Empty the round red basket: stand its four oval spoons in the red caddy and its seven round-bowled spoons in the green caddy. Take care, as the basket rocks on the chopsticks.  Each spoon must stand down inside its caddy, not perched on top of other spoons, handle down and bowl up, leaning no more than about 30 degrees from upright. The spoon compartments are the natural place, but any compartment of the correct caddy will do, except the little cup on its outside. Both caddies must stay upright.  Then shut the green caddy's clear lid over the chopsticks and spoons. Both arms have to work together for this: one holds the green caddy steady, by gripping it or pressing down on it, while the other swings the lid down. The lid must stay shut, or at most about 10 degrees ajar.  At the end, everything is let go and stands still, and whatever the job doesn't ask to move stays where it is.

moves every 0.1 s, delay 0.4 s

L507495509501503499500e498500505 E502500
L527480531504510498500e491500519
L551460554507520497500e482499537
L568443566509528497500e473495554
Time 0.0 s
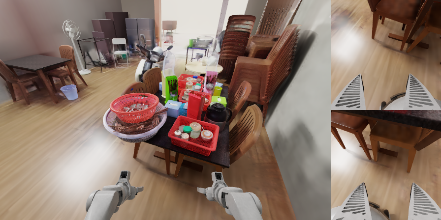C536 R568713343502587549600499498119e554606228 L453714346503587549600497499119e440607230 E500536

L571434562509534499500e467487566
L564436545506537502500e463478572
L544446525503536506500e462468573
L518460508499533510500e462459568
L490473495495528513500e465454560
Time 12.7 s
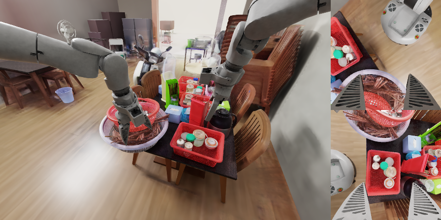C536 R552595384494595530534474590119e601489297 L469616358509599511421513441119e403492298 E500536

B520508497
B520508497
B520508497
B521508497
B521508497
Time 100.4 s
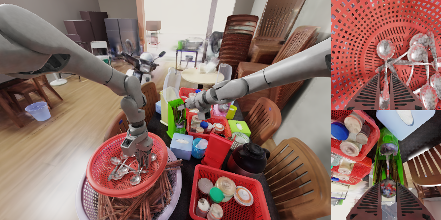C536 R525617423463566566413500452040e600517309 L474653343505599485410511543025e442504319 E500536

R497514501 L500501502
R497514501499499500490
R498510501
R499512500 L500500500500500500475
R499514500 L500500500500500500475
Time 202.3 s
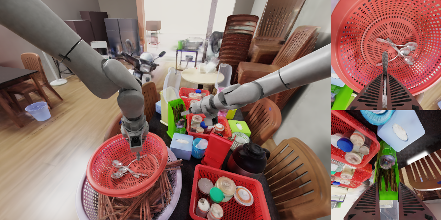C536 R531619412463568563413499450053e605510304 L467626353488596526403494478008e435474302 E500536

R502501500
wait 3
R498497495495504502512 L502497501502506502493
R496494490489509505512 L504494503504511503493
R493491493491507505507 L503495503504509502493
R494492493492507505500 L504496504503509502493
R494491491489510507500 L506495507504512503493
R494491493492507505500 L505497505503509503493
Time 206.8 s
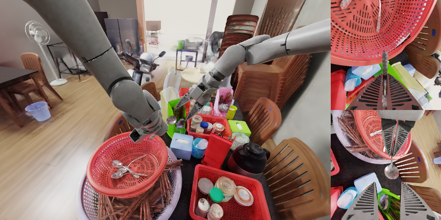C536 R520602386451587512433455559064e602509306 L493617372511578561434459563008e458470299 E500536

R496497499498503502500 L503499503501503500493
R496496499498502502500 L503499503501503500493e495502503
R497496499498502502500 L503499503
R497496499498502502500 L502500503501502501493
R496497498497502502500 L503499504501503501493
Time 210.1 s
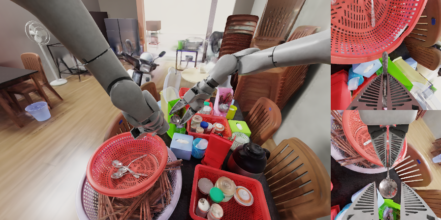C536 R512609384445583505443457570055e600516309 L496617374515576563442455568008e455472301 E500536

R500500499500500500460
L500500500500501500520
L500500501500501500520
L500500500500500499516
hold
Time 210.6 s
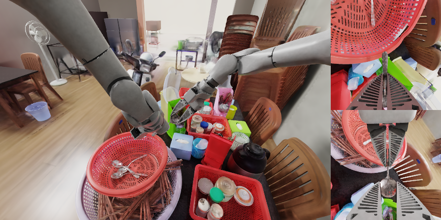C536 R512609384444583505443457570040e600517309 L496617374515576563442455568008e454472301 E500536

hold
hold
hold
R504498503 L499496496
R507497505 L498491492
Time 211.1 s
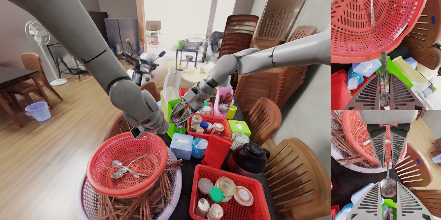C536 R512609384444583505443457570040e600517309 L496616375516576563442455568025e454471301 E500536

R510496505 L498488491
R509496504 L497487491
R509496504 L497487491
R508496504 L497488492
R506496506503497498490 L493497494497499501495
R503497508507494496490 L489505495494499501495
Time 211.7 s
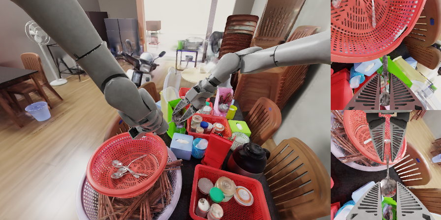C536 R515607386445583506442457569040e600517309 L495613371517576563442456569025e452468298 E500536

R502496509509493496490 L488508497494498501500
R502495509509493496490 L487507498494498501500
R503496507509492496490 L487508497493498501500
R503496507509492496490 L486508497493498501500
R504496506508493496490 L486508497493498500500e488503503
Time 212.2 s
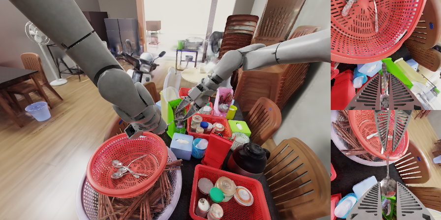C536 R518606388448585508437455564040e600516309 L493612368516579559442459571020e450465295 E500536

R504495506508493495490 L486508497493498500500e487503503
R505495506509493495490 L486509497493498501500
R502496504506495497490 L491506498496499501500
R503496504505496498490 L490506497496499501500
R505497506507494497490 L488508495494499500500
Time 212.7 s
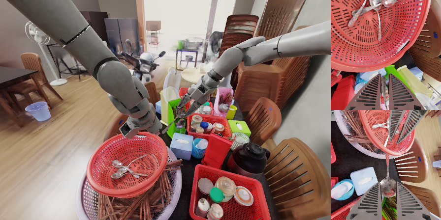C536 R521604392454587516425452546040e599512308 L487616366514586548441468574020e447466296 E500536

R506496506508493496490 L486508496494498500500e488505505
R504497504505496497490 L490505498496499501500e488505504
R503496504505496497490 L492506497495499501500
R506496506508494496490 L490507496494499500500
R506495507509494496490 L487508496494498500500
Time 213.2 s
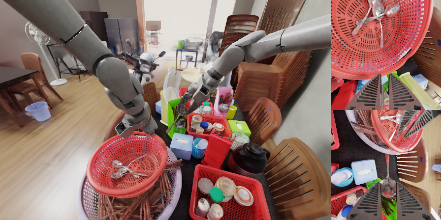C536 R523603395457588521418452533040e600509307 L482619364512590542440473575020e445467297 E500536

R504496505505497498490 L490506498496499501500
R504496506506496497490 L491506498495499501500
R506497507508494496490 L488508496494499501500e490508506
R505495508509494496490 L485509496493498501500e488510507
R504496506505497498490 L492506496495498500500
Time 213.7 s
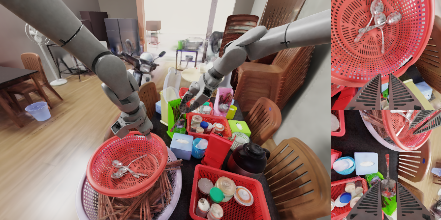C536 R525601397460588527413455519040e601506306 L478622363511593534439480576020e441469299 E500536

R503496506505496498490 L493506497496499500500
R505497507508494496490 L491507496494499500500
R505497507509493495490 L487509496493499501500
R504495509509493496490 L486510496493499501500e494511508
R504496510509493496490 L486511495493499501500e493513509
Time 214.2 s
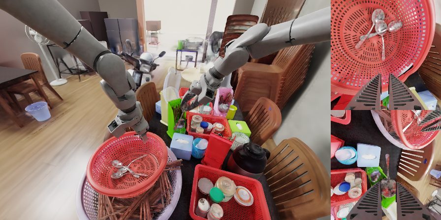C536 R527599399463587534409459506040e602504304 L473625361510596526437486577020e439472301 E500536

R504497510509494496490 L488510495493498501500
R503497510509493496490 L489510495493498501500
R502497511510493495490 L490510495492498501500
R502498511509494496490e500494498 L489510496493499501500
R500498511508494496490 L489510496493499501500e497515509
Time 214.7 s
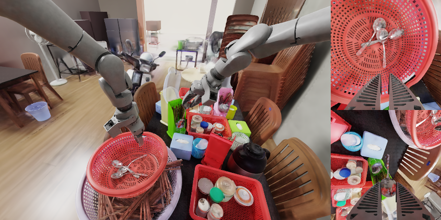C536 R529598403465584542406467488040e604502302 L467629359509598515436494577020e438476304 E500536

R498497512509493496490 L490510495493498501500e496516510
R497499511508493496490 L492510495493498500500
R499501507505496498490 L494507496495499500500
R499502507504497498490 L496506498496499501500
R499503507505496497490 L496506497496499501500
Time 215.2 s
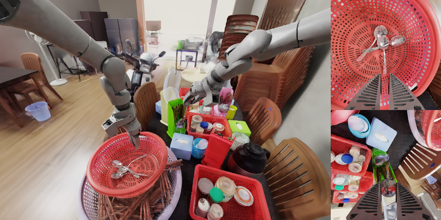C536 R530597408467580551406478473040e604501301 L463633357507600503435502576020e439482309 E500536

R498503508505496497490 L495507497496499501500
R497503507505496498490 L495506497496499500500
R498503506504496498490 L495505497496499501500
R498503504503497499490 L496504498497500501500
R498503505503498499490 L497504498e497508504
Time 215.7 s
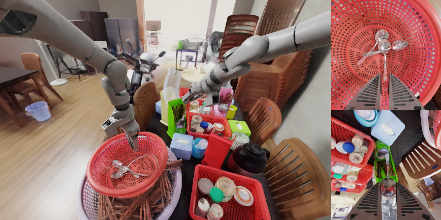C536 R530597412467576556408487463040e604501302 L461637356507600496433508574020e440487312 E500536

R499503505 L498504498498499500500e496508503
R498504504502498499490 L498503498
R499503504502498499490 L498503499498499501500
R499502504502499499490 L498502499
R500502504502499499490 L499502499498500500500
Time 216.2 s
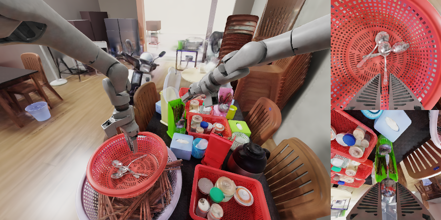C536 R529597415466573559410492457040e604502302 L460639355507599491433511573020e441490314 E500536

R500502504 L499502499
R500503503501499499490 L499502499498500500500
R499502504 L499502498
R500502504502499499490 L498502499
R500502504 L498501499499499501500
